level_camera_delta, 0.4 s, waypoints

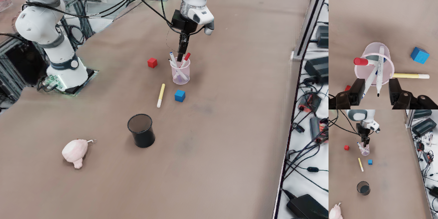R -3 603 859, -28 96 1, -9 -2 -100, 41. Camera 744, -9 74 67, 99 12 0

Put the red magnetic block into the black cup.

R389494606490551475519
